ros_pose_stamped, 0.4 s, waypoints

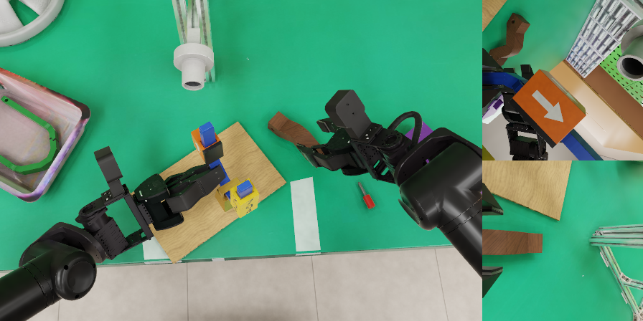R 560 -151 81, 48 52 -71, 74 -68 1, 58. L 479 39 138, 48 -88 -2, -62 -35 70, 12. Camera 207 4 978, 33 -1 -94, -4 -100 0
right_pose: {position: {x: 0.5605, y: -0.1506, z: 0.0806}, orientation: {x: -0.845, y: -0.373, z: -0.353, w: 0.150}}
right_gripper: {position: 0.0580}
left_pose: {position: {x: 0.4792, y: 0.0391, z: 0.1380}, orientation: {x: 0.705, y: -0.104, z: 0.422, w: 0.560}}
left_gripper: {position: 0.0121}

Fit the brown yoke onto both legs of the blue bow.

right_pose: {position: {x: 0.5613, y: -0.1537, z: 0.0720}, orientation: {x: -0.851, y: -0.359, z: -0.352, w: 0.150}}
right_gripper: {position: 0.0577}
left_pose: {position: {x: 0.4805, y: 0.0439, z: 0.1341}, orientation: {x: 0.708, y: -0.063, z: 0.456, w: 0.535}}
left_gripper: {position: 0.0000}
